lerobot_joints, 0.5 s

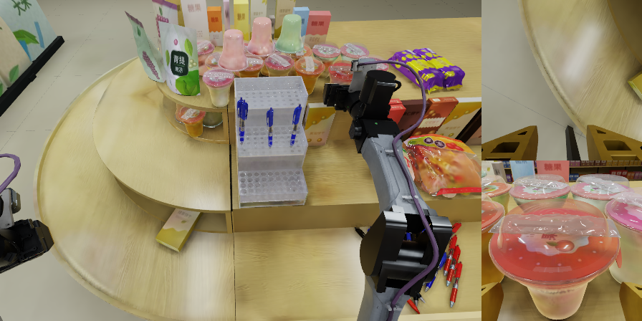R joints -10 120 119 -8 -6 -1, 630 -318 354, 98 -6 -16, -6 -100 1, 79. L joints 41 76 98 -83 7 11, 222 394 307, 43 22 -87, 46 -89 1, 30. Camera 2 0 777, 66 -2 -75, -4 -100 -1
{"right_j1.pos": -9.6, "right_j2.pos": 120.4, "right_j3.pos": 118.7, "right_j4.pos": -7.6, "right_j5.pos": -5.8, "right_j6.pos": -1.3, "right_grip.pos": 85, "left_j1.pos": 40.8, "left_j2.pos": 76.0, "left_j3.pos": 97.8, "left_j4.pos": -83.2, "left_j5.pos": 6.6, "left_j6.pos": 11.4, "left_grip.pos": 32}

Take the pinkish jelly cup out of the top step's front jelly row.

{"right_j1.pos": -8.8, "right_j2.pos": 132.0, "right_j3.pos": 133.3, "right_j4.pos": -13.4, "right_j5.pos": -5.0, "right_j6.pos": -0.6, "right_grip.pos": 86, "left_j1.pos": 40.8, "left_j2.pos": 76.0, "left_j3.pos": 97.8, "left_j4.pos": -83.2, "left_j5.pos": 6.6, "left_j6.pos": 11.4, "left_grip.pos": 32}
